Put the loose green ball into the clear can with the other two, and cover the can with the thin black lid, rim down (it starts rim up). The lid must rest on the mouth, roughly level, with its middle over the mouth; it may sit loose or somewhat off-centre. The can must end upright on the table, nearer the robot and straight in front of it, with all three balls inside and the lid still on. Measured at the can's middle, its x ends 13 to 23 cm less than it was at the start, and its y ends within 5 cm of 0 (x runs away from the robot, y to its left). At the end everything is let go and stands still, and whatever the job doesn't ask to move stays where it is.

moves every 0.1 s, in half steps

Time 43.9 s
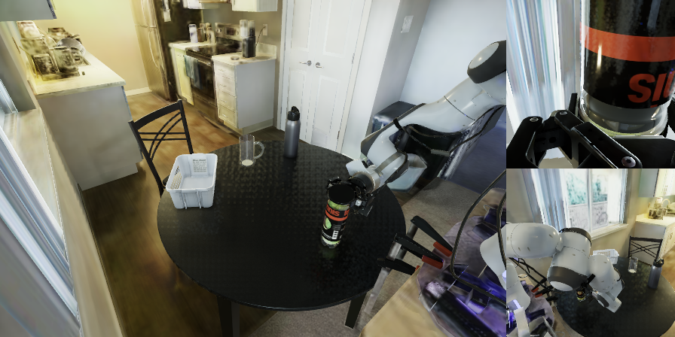C533 R565630406427482434567502426081e660540410

R507500511497502494490
R505500510
R505500508e518502494
R505500508e518502494
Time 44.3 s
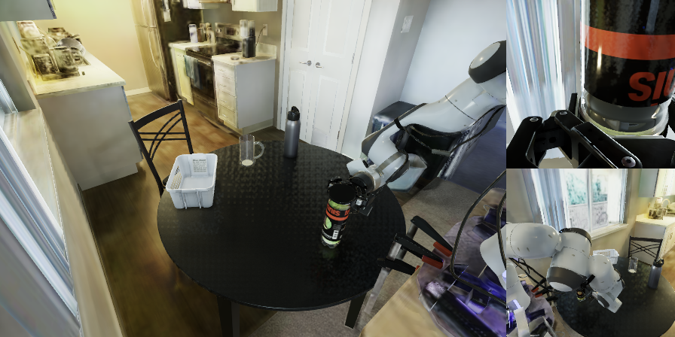C533 R566630407427482434567502426081e660540409

R503500508
R501502506
R498504502
R496506498
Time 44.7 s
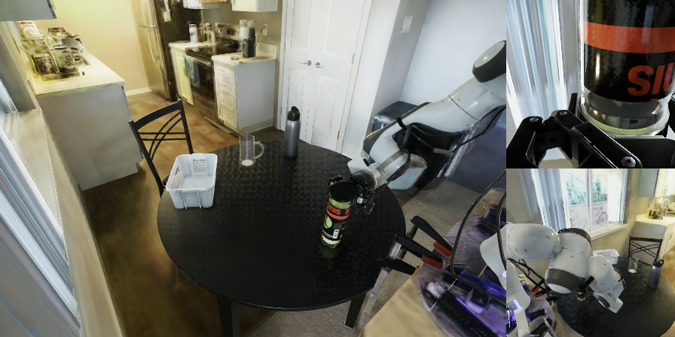C533 R567629408427483434567500426081e662540409

R496504496
R496502496
hold
hold
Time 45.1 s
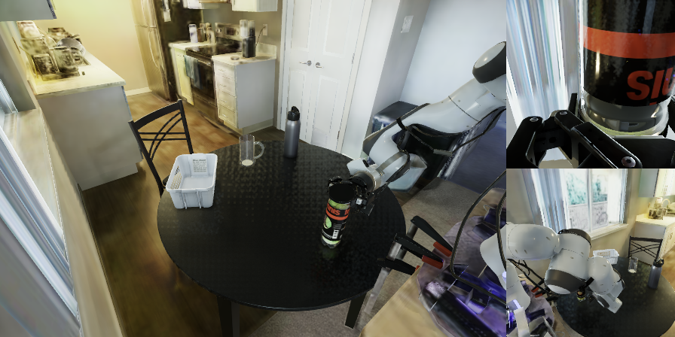C533 R566630408426483435567500425081e662541409

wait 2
R504506502
R504512504498500502490
R504518504493500509490
R502524504487500515490
R502522502482500522490
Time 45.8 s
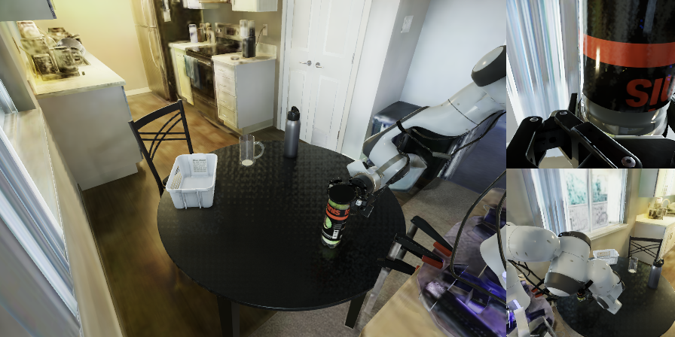C533 R566631407427480435566500425081e662544408

R500522502480498524490
R498520502482498520490
R496516502486498517490
R498514504491498511514e462544498
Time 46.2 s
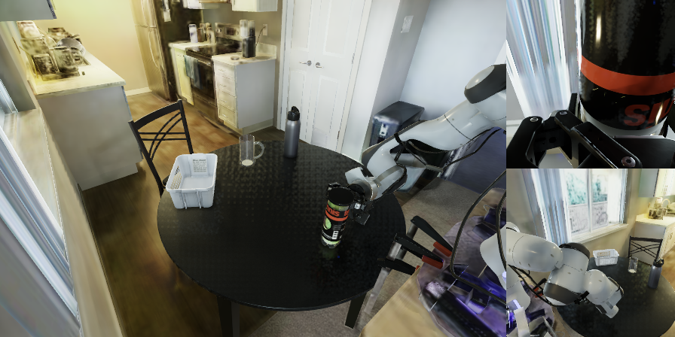C533 R565632406429467438566500425081e661554406

R503514506497498506507e466526501
R503512508498498502507
R505508508
R505502508
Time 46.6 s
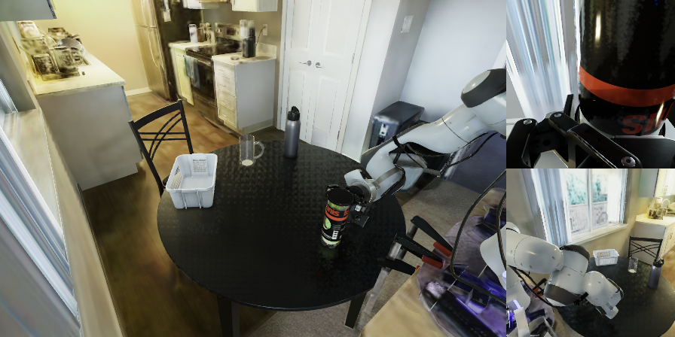C533 R565633406429466438566499425088e659556406

R505500508
R503500506
hold
hold
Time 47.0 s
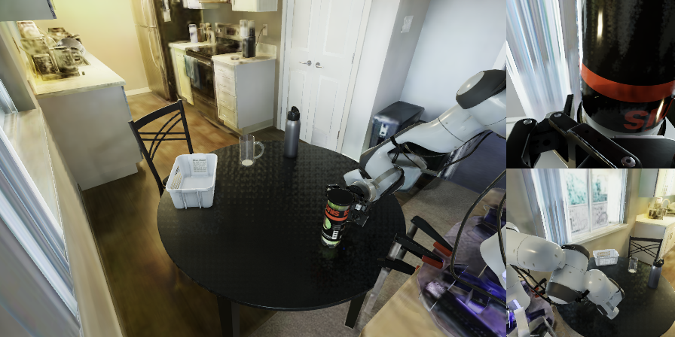C533 R566633407430465438567498426088e657556406

hold
hold
R513502509
R522502518
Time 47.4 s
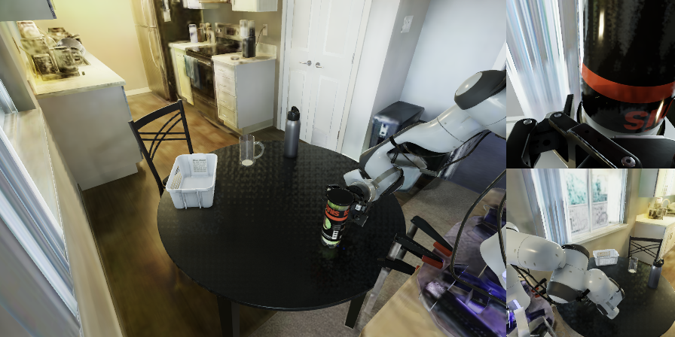C533 R566634408430465437567500426088e656557406

R542500536502500500500
R557500551504500498500
R564490558505500493500e507478505
R561484555507500489500e511464509
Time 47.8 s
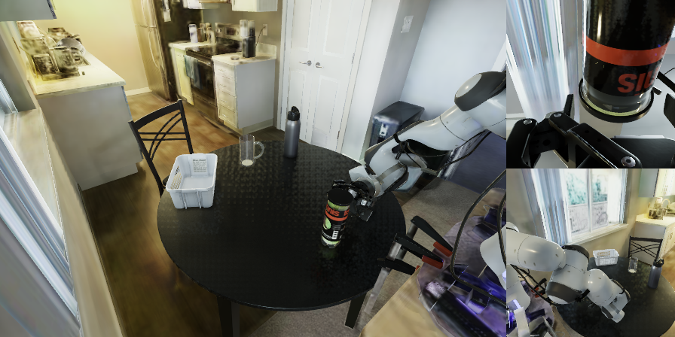C533 R573633414430467437566501425088e657556406

R553478547507500487500
R542474536507498487500
R529476525505498489500
R524478518503498490500
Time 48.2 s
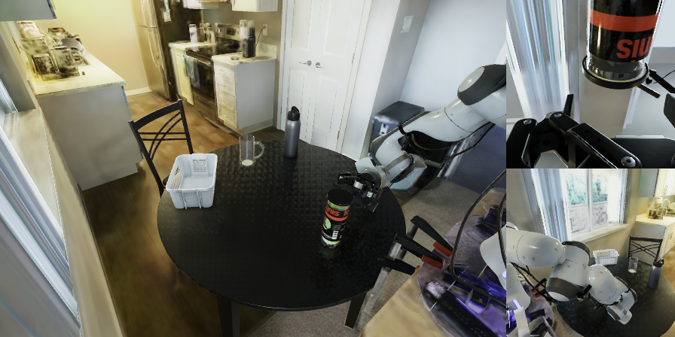C533 R579631421428472436566503425088e658552407

R521482512501498492500
R521484508499498492500
R521484506497498492500
R521484506497498492500
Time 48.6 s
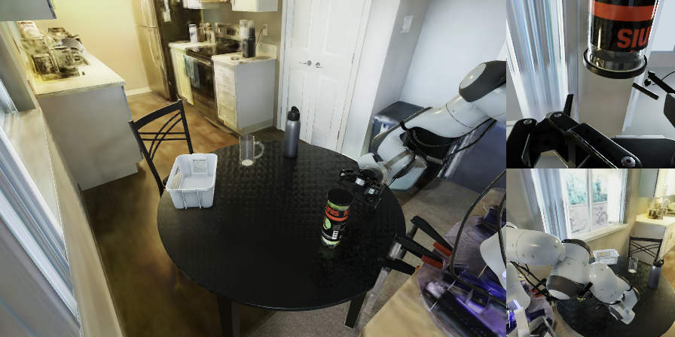C533 R581630422428474435566503425088e658550408

R523484508497498492500
R523484510497500492500
R519486508497500492500
R514488505497498492500
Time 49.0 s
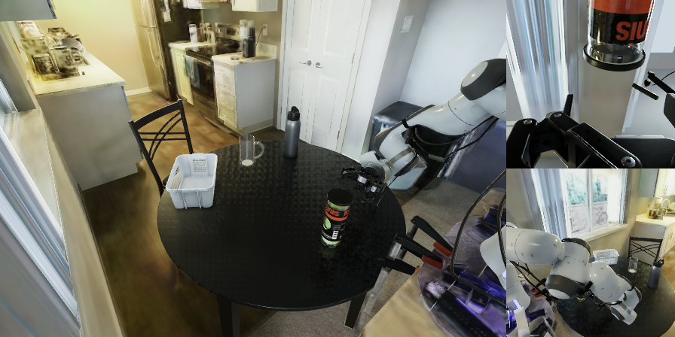C533 R583629424428475436566503425088e659549408

R510490501497498492500
R508492497495498492500
R508492495495498492500
R508492495495498492500
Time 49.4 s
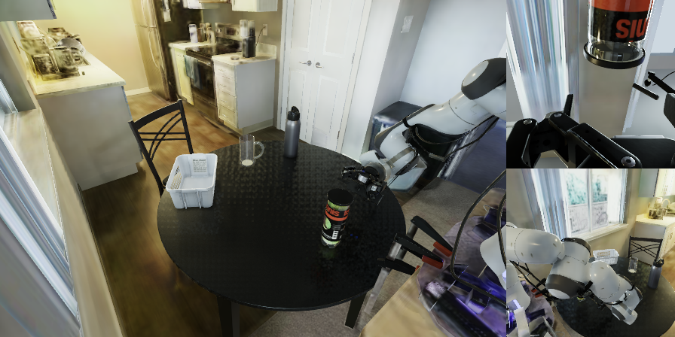C533 R583628424428476435566502425088e659548408

R506492495495498494500
R506494495
R504498496
R502500496
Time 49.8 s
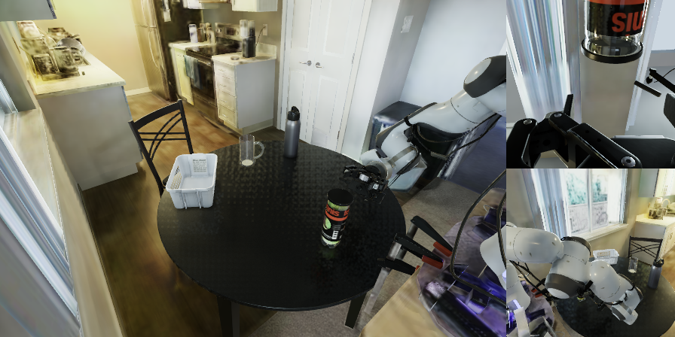C533 R584627424427475436566500425088e660547408

R500504496
R498506496
R496506498
R496506500
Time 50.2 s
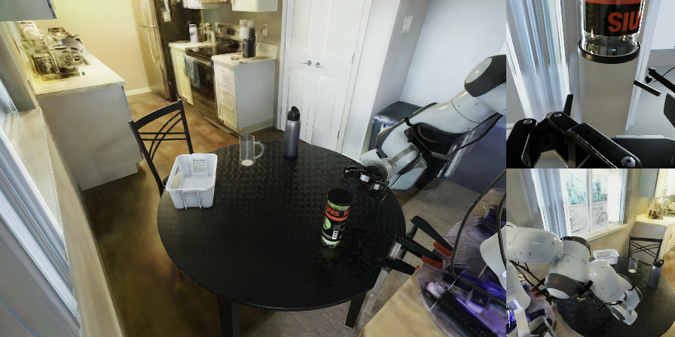C533 R585627424428476435567499426088e661547408

R496504502
R496502502
hold
hold
